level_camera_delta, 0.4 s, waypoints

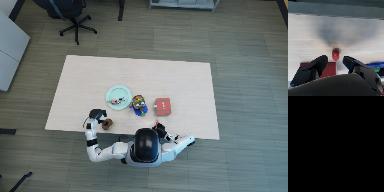R 132 1100 104, -1 73 68, -100 0 -2, 28, tips -9 64 130, -10 98 129, -47 41 57. L -287 961 148, 21 97 -15, 25 10 96, 23, tips 3 68 123, 2 99 128, 45 46 56. Camera 1132, 1 95 32, 100 -1 0

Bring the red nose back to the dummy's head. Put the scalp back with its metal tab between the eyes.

R500500500500500500507t500500500i500499500 L475574483494493498507t500501500i500499500m500500500
